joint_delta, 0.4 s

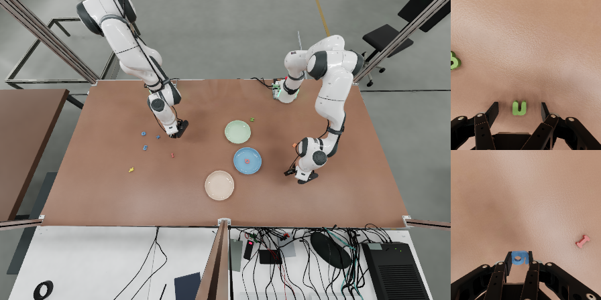R joints 20 4 7 -149 0 153 -37, 390 -321 79, 1 1 -100, 90 -43 0, 32. L joints -3 39 -2 -103 3 142 -31, 651 478 11, 1 0 -100, 41 -91 0, 75. Camera 854 30 1051, -33 -1 -94, 0 100 -1

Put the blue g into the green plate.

R549543532570478465609468 L499496501496500498499499
